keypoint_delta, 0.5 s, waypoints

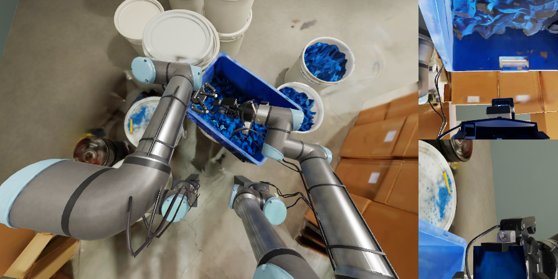R 31 510 220, -89 32 31, -30 -95 11, 63. L 28 515 222, 86 21 -46, 48 -5 88, 61. Camera 1308, -1 99 13, 100 1 0

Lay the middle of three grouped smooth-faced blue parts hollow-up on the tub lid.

R575468516536543479493551459 L396476538477521470517515539
